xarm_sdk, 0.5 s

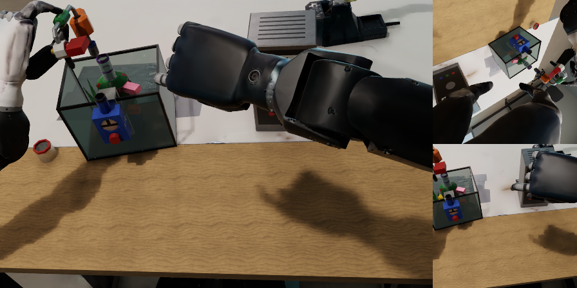R 401 -14 324, 41 52 -75, -8 84 54, 37, tips -19 73 181, -21 133 190, -26 87 129, -44 91 126, -64 96 121. L 540 219 333, 79 -60 -9, 15 5 99, 17, tips 10 99 157, 9 149 162, 19 114 109, 37 109 105, 54 114 103. Camera 12 -189 710, 60 23 -76, 19 -97 -14
right.set_servo_cartesian([401.1, -13.6, 324.2, 144.2, 22.6, 169.7])
right.set_gripper_position(379)
right.move_thumb(-18.6, 72.6, 181.1)
right.move_index(-20.5, 133.5, 190.1)
right.move_middle(-26.3, 87.1, 128.5)
right.move_ring(-43.8, 90.8, 126.4)
right.move_little(-64.5, 96.0, 121.0)
left.set_servo_cartesian([540.2, 219.0, 332.7, 95.1, 7.7, 53.6])
left.set_gripper_position(187)
left.move_thumb(10.5, 99.4, 157.0)
left.move_index(9.4, 149.1, 161.6)
left.move_middle(19.4, 114.2, 109.3)
left.move_ring(36.5, 109.3, 105.4)
left.move_little(54.0, 113.6, 103.0)

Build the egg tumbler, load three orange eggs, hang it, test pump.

right.set_servo_cartesian([401.3, -13.6, 324.3, 144.1, 22.6, 169.6])
right.set_gripper_position(426)
right.move_thumb(-18.6, 73.1, 181.0)
right.move_index(-20.6, 133.4, 190.1)
left.set_servo_cartesian([545.8, 207.0, 323.4, 95.1, -3.4, 58.6])
left.set_gripper_position(0)
left.move_thumb(10.5, 99.1, 157.1)
left.move_index(9.4, 148.8, 161.5)
left.move_ring(36.5, 109.4, 105.2)
